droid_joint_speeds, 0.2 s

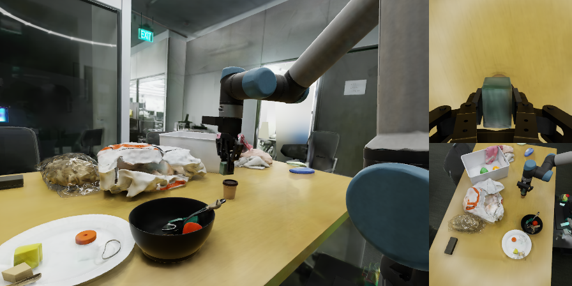R joints -204 -82 119 -127 -90 -91, 483 -66 111, -1 0 -100, 92 -39 -1, 28. Camera 103 481 271, 62 -77 -13, -77 -63 7

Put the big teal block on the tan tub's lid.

[-0.01, 0.00, 0.00, 0.01, 0.02, -0.01, 1.00]
